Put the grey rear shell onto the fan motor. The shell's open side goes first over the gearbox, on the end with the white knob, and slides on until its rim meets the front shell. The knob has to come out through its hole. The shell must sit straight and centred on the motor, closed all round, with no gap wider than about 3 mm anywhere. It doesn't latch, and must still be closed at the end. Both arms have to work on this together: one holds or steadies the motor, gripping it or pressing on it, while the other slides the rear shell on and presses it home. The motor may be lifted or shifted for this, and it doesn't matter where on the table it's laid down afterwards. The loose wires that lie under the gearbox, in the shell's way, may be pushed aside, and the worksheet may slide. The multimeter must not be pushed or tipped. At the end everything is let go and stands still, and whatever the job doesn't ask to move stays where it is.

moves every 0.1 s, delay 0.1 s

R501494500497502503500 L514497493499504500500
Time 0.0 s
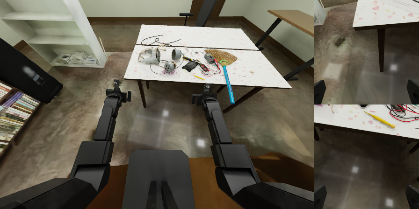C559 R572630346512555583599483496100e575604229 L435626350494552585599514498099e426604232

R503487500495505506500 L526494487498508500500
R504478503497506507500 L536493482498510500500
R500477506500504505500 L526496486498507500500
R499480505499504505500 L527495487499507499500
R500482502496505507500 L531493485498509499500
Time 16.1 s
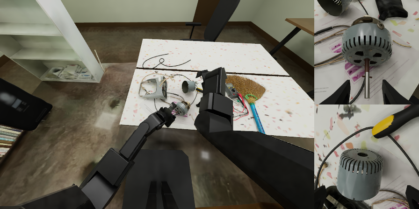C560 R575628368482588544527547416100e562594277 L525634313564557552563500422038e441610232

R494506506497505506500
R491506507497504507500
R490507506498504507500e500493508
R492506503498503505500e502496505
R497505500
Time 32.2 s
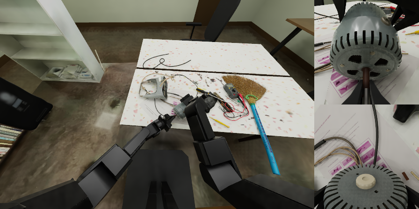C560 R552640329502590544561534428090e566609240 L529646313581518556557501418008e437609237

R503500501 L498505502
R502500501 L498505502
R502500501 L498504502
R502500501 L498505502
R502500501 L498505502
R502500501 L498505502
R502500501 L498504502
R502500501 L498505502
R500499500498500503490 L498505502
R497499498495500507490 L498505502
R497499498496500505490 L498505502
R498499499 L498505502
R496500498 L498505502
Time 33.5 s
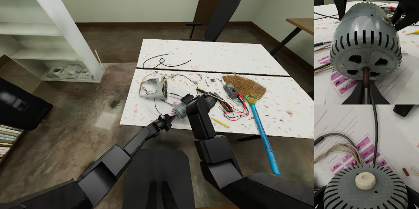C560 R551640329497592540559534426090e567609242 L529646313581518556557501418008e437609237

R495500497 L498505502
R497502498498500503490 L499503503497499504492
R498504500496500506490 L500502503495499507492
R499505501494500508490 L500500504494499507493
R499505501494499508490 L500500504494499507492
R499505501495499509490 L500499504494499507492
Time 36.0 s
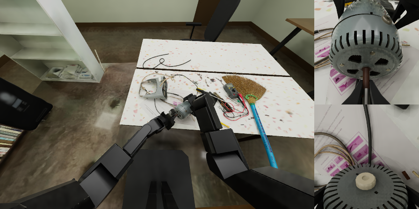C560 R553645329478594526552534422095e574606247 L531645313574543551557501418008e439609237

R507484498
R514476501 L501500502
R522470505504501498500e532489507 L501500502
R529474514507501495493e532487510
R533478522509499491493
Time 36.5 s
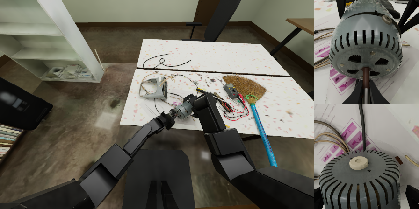C560 R553641326475594522551532420098e579605248 L531645313574543551556501417008e439609237

R524484522508500493481 L501500502
R519490518506501495485 L501500502
R514495512503501497474
R513497511502501498482
R513498511502502499465 L500500502
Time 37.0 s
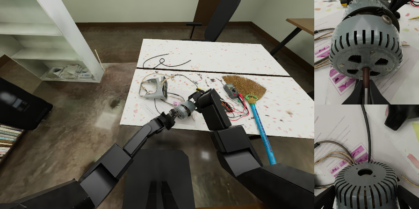C560 R559638331481594527556533424077e584602250 L531645313574543551557501417008e439609237

R515499510502503498465
R508498505502503498463
R502497501502502499490e504498499 L500500502
R499496500e503499499
R499494500
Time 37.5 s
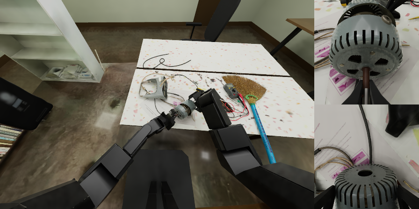C560 R560639333482594529554534423076e584602251 L531645313574543551556501417008e439609237

R500493499503501498490
R501494499 L501500502
R498494498
R497494498
R497495499
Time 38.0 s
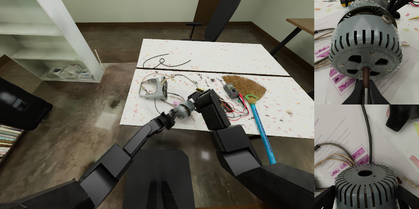C560 R559639332483594529555533423076e584602250 L531645313574543551556501417008e439609237

R498495500
R499495500
R498495500
R499495500
R499495500 L500500502
R498496500 L500500502
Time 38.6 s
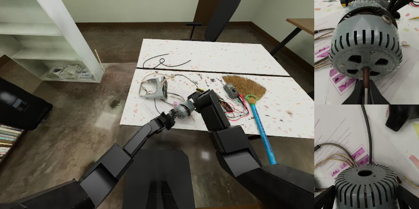C560 R559639331484594530555534423076e583603250 L531645313574543551556501417008e439609237

R498496501
R499497501 L500500502
R499498501 L500500502
R499498501 L501500502
R499498501 L500500502
R500498501 L500500502
R499498501 L500500502
R500498501 L500500502
R499498501 L501500502
L500500502
L500500502
L500500502
R503499502499502501490 L501500502
R507499503498504501490 L500500502
R509501503498505501490 L500500502
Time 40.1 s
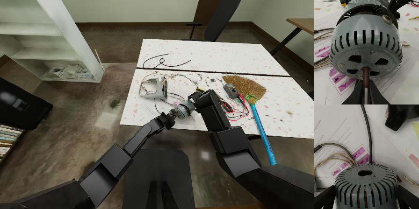C560 R559638331484594530553534422076e583603250 L531645313574543551556501417008e439609237

R510503504498505500490 L500500502
R510502505498505500490 L500500502
R513503505498505499490 L500500502
R515504506499506499490 L501500502
R515505505498505499490 L500500502
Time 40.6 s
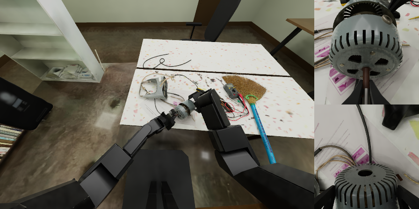C560 R560638332483594530548534419076e582603250 L531645313574543551556500417008e439609237

R512505503498504499525 L500500502
R512503502499502498525 L500500502
R511503501499502498522 L500500502
R510503501 L500500502
R510503501 L500500502
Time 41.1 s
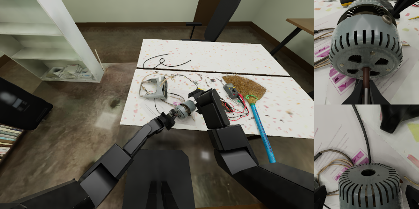C560 R561639332483594529546534418099e582603251 L531645313574543551556500417008e439609237

R510503501 L500500502
R509502501 L500500502
R508501501 L500500502
R507500501 L500500502
R505500500 L500500502
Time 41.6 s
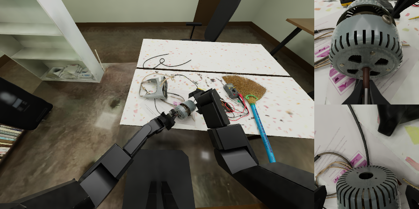C560 R562639333484595529545533417099e582603251 L531645313574543551556500417008e439609237

L500500502
L500500502
L500500502
L500500502
L501500502
L500500502
L500500502
L500500502
L500500502
L500500502
R495504499498495504500 L500500502
R490508499496491508500 L500500502
R497506500497495504500 L500500502
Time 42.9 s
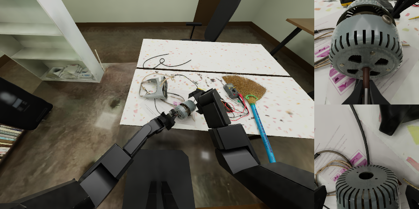C560 R561640332479594526548533419099e583602251 L531645313574543551556500417008e439609237

R498505502498497503500 L500500502
R495505502499495503500 L500500502
R496507502499496503500 L500500502
R496506501499497503500 L500500502
R497505502e504497504 L500500502
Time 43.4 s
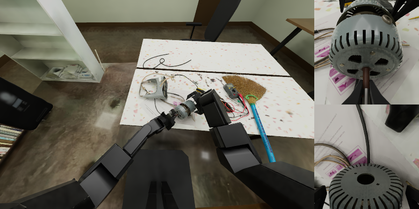C560 R559644332472593522552534421099e584602252 L531645313574543551556500417008e439609237

R497506502e503497505 L500500502
R500505502 L500500502
R498504501 L500500502
R495502501 L500500502
R495501501 L500500502
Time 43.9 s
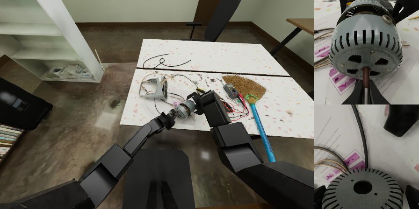C560 R560647333471593521551534421099e585601252 L531645313574543551556500417008e439609237

R495499501 L500500502
R494499501500499500481
R495499501500499500481 L500500502
R495499501500499501491 L500500502
R495499501500500501492 L500500502
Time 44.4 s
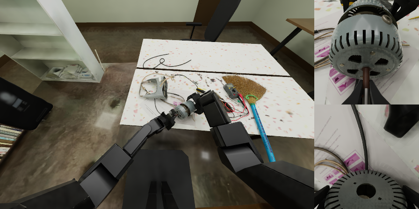C560 R559647333471593521552534421089e585601252 L531645313574543551556500417008e439609237

R496499501500500500492 L500500502
R496499501500500500492 L500500502
R498499501 L500500502
L500500502
L500500502
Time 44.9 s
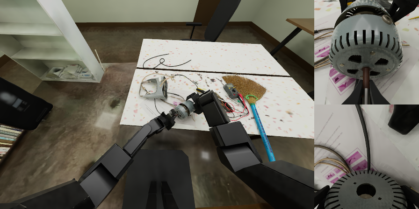C560 R558647333470593521552534421089e584601253 L531645313574543551556500417008e439609237

L500500502
L500500502
L500500502
L500500502
L500500502
L500500502
L500500502
L500500502
L500500502
L500500502
R502495500503499496490 L499501502502500498493
R503492501507499491490 L498503501503500496492
R501489499509499489490 L496504501504500496492
R497487497509499490490 L494505501504500496493
R493491493508498491490 L493505501503499496492
R492492493507498492490 L494505501503499497492
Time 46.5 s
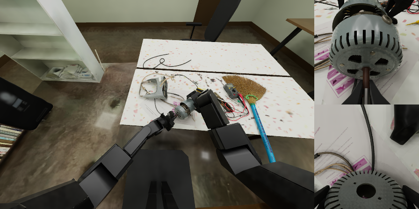C560 R560642335488594532557533425089e584602252 L531646312578533553556500417008e438609237

R494493494505499494490 L494504502
R494494494505499495490 L494504502502499499493
R494494493505499494490 L493504502502499498492
R493495491505499494490 L493505501502499498493
R493496494504499497490 L493504502
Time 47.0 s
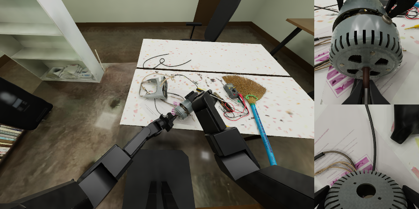C560 R559639334500591541562532429089e582603249 L531646312580526554556500417008e438609237

R495498495 L494504502
R498499496 L494503502
R500500497 L494503502
R500500496 L494503502
R500500497 L494504502
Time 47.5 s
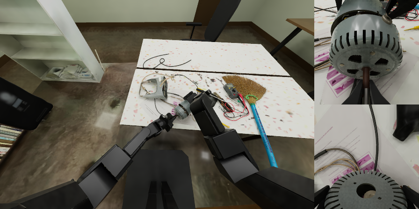C560 R557639333501590543563533430089e581604247 L531646312580525554556500417008e438609237

L494503502
L494503502
L494503502
L494503502
L494503502
L494504502
L494503502
L494503502
R501500498 L494503502
R503499496 L494503502
R502500496 L494503502
R501501497 L494504502501499501492
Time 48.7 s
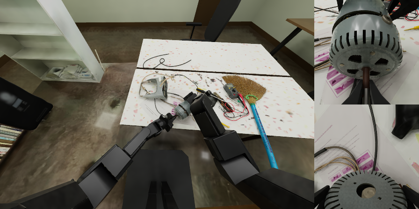C560 R557638332501590544563533430089e581604246 L531646312580525554556500417008e438609237

R500502498 L494504502
R499503497 L493504502501499500492
R499503498 L493504502502499500492
R499504498 L493504502502499500492
R498503499 L493504502501499499492
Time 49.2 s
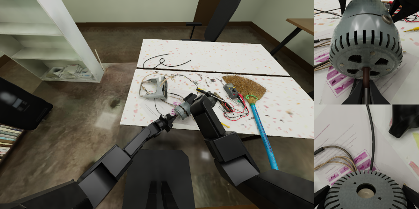C560 R557639331502590543564533430089e581605245 L531646312581522555556500417008e438609237

R498504499 L493504502501499499492
R497504498 L493504503
R496504497 L494504503
R495504496e490503496 L494504503
R493504495e490504495 L494504503
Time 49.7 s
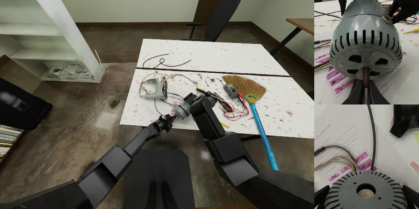C560 R557639331502590544564533431089e580605245 L530646312581520555556500417008e438609237

R494504496 L494504503
R498503498 L494504503
R499503498 L494504503
R499503498 L494504503
R498503498 L494504503
R499503498 L494504503
R498502499 L494504503
R498502499 L494504503
R498502499 L494504502
R499502499 L494504503
R499502499 L494504503
L494504503
L494504503
L494504503
L494504503
L494504503
L494504503
R499500498497499504490 L494504502
R497499498494499507490 L494504503
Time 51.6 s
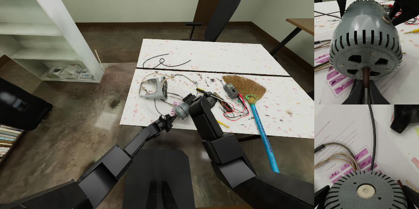C560 R555640330500590543563534430089e578606244 L530646312581520555556500417008e438609237

R500498500497500504490 L494504503
R500498501 L494504503
R500498499 L494504503
R498499498 L494505502
R500501500498500503490 L495503503498500505492
R501504501496500506490 L496502504496500508492
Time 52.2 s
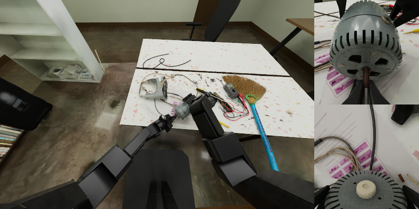C560 R554640329495592539561534428089e579605245 L530646312581520555556500417008e438609237

R503505503495499508490 L496500504495499508492
R503505503495499508490 L496499505495499508492
R502502502497499504490 L496500504497499505492
R502502502497500504490 L496500504497499504492
R503503503496500506490 L497499505495499506492
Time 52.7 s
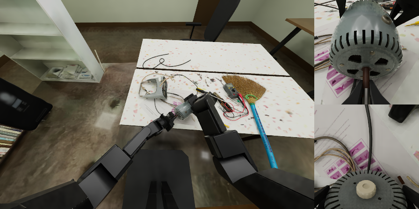C560 R555643330486593533557535426089e580605246 L531646312578533553556501417008e438609237

R503502503497499505490 L497499505496499505492
R503502503497499504490 L497498505497499505492
R504503503496500505490 L497497506496499506492
R504501504497500504490 L498496506497500504492
R503499503 L497497506
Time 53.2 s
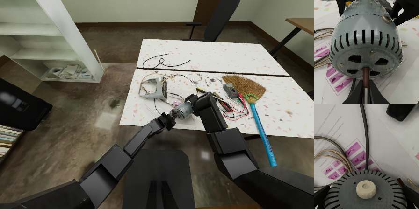C560 R556645330477593527554536424089e581604247 L531645312574544551556500417008e439609237

R503498503 L497497506
R503498503 L497498506
R503498503 L497498506
R503498502 L497498506
R503498503 L497498506
R503498502 L497498506
R503498502 L497498506
R503498502 L497498506
R503498503 L497498506
R503498502 L497498506
R502498502 L497498506
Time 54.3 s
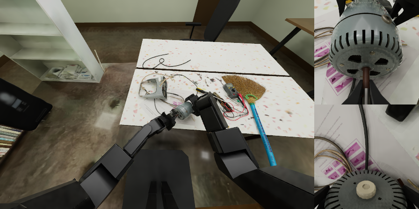C560 R556646330475593526554536424089e581604248 L531645312574545550556500417008e439609237

R502498502 L497498506
R502498502 L497498506
R502499501 L497498506
R502498502 L497498506
R502499501 L499499503
R501499501500500500490 L501500501
R501499501500500500514
R502499501500500500512
R502499501500500500510
R502495503
R501495503
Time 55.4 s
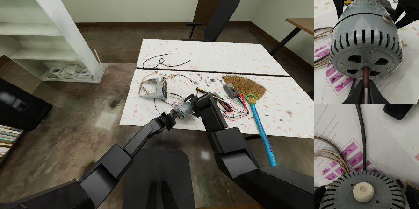C560 R556647330475594525554535423099e582604248 L531645312574545550556500417008e439609237

R501496502
R503490500
R504484498
R509477499
R511476500
R509483501
R509488507504500497500
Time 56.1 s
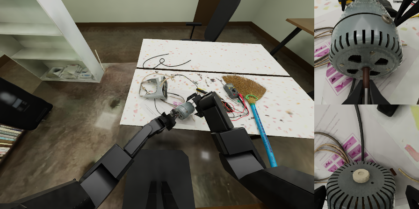C560 R558641327474594523553534423100e586602248 L532645312574545550556500417008e439609237

R509491510504501496500
R509491509503502496500e508494507
R508495509503502496500e506495506
R507498508503500496500
R505500507503501497500
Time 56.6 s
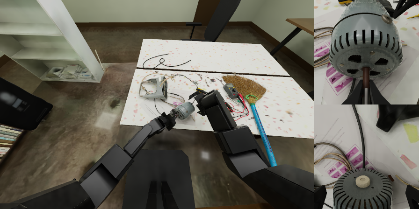C560 R562639330480594527554534423100e589601249 L532645312574545550556500417008e439609237

R505501507502501497500
R503504505
R502505506
R500503505
R499500504500501501460
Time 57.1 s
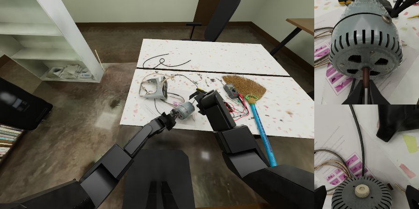C560 R564640331483594529555533424100e589601249 L532645312574545550556500417008e439609237

R498499503500501501460
R499499503501501500460
R498498503501501500473
R498498502500501501489
R498499502
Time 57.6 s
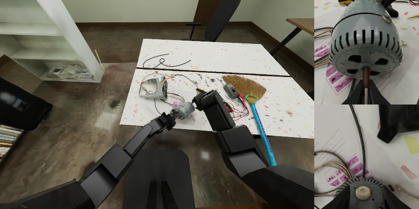C560 R564641332483594530555534424038e588601249 L532645312574545550556500417008e439609237

R501499502
hold
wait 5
R497499498
R495498496
R494498496
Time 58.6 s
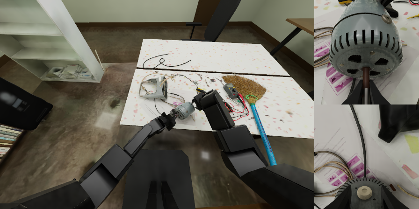C560 R563641332483594529554534423037e588601250 L532645312574545550556500417008e439609237

R493498495
R492497495
R491497495
R493498495
R494499495
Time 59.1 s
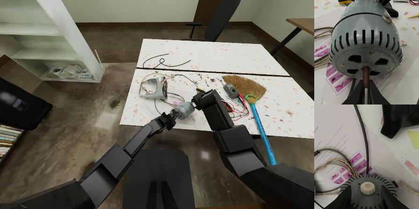C560 R562639332483594530553535423037e587601250 L532645312574545550556500417008e439609237

R495500495
R495501495
R497501495e496503494
R497501495
R496502495
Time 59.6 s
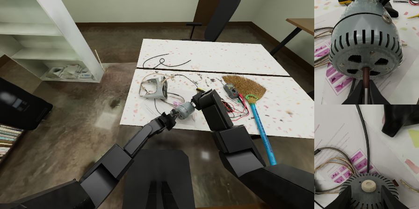C560 R561639332484594531554534423037e586602250 L532645312574545550556500417008e439609237

R498501495
R498501496
R499502497
R500501497
R500501498
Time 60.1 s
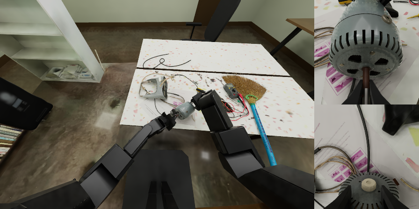C560 R561639331484594531554535423037e586602249 L532645312574545550556500417008e439609237

R499501498
R499501498
R499501498
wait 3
R501501500
R502500501
R507499504
R511498507
R516489507 L499500501500500500522
R521479507 L500500501500500500522
R523466507502501497527 L499496503501499500529
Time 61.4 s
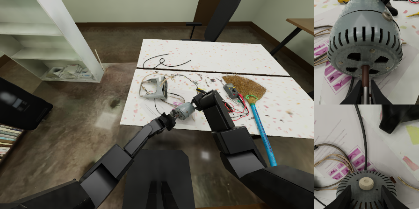C560 R562639329481594527554533423037e588601249 L532647311574547549555499417018e439609237

R521455507504500497527 L499483511503498498514
R516458512507500497515 L500481512504499497507
R517457510506500497528 L498472509504499497509
R516455504504500499527 L495463508503499498508
R517462510506500497515 L492454505504499496520
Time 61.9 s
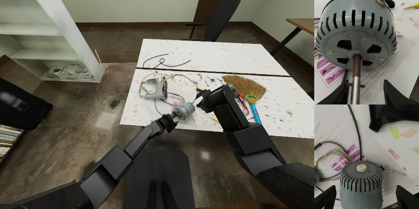C560 R567626326480595525553532422082e599595251 L532647308573549547554499416044e439609236

R513476512506501496500e520481511 L489455506504498496516
R502490508503500498500e511487509 L489460506504498497510
R506488509504499497500 L492464506504498497519
R509487511505501498500 L492468506504498497518
R507488510504501499500 L493472506504498497511
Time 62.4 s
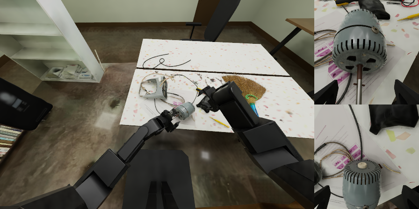C560 R570621326482595527555532423089e606589254 L529636307573549547555499416073e436609233

R504491508e507491506 L493475507503499497500
R504494505e507492505 L493477507503499497500
R505496502 L493477508504498497500
R498500499 L493478507503498497500
R497501499 L494478506503498497500
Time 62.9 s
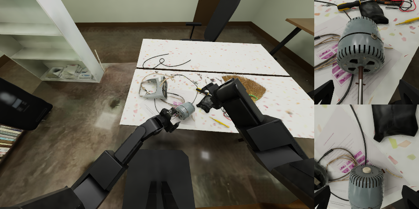C560 R572618329484594530554534423089e608587255 L527631306574548547554499416079e434609231

R498501499 L494479508503498498500
R498501499 L495482508503499498500
L496484508503499497500
L495485509503498498500
L496485509503498498500
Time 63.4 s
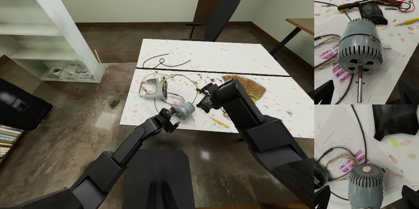C560 R572618329483594530554534423089e608587255 L527629305574549547554499416079e433609231

L497485509503498497500
L497489507502499498500
L498493505
L498495504
L500496503
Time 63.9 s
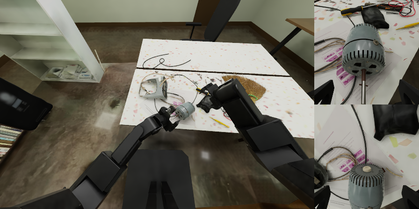C560 R571619329483594530554534423089e608587255 L526627306574546549555499417079e433609231

L500498503
L500498502
L500498502
L500498502
L500498502
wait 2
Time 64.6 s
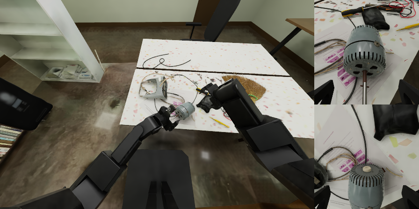C560 R571619329483594530554534423089e608587255 L526626307574546549555500417079e433609231

hold
hold
hold
hold
hold
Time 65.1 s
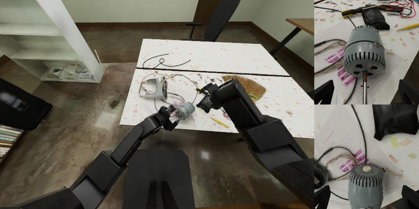C560 R571619329483594530554534423089e608587255 L526626307574546549555500417079e433609231

hold
hold
hold
hold
hold
